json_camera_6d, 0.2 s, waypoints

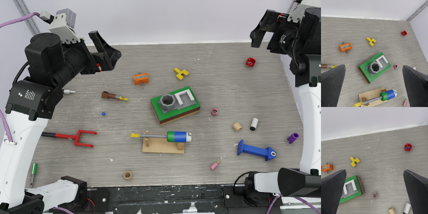R 314 -208 744, -6 -64 77, 98 11 17, 88. L -158 -149 709, 39 -63 66, 87 3 -49, 88. Camera 959, -1 -51 -86
{"right": {"position": [0.314, -0.208, 0.744], "rotation": [0.189, -0.764, -0.618, 0.980, 0.106, 0.169], "gripper": 0.088}, "left": {"position": [-0.158, -0.149, 0.709], "rotation": [-0.292, -0.772, -0.564, 0.872, 0.029, -0.489], "gripper": 0.088}}

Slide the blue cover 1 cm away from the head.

{"right": {"position": [0.314, -0.208, 0.744], "rotation": [0.189, -0.764, -0.618, 0.980, 0.106, 0.169], "gripper": 0.088}, "left": {"position": [-0.153, -0.148, 0.713], "rotation": [-0.292, -0.772, -0.564, 0.872, 0.029, -0.489], "gripper": 0.064}}
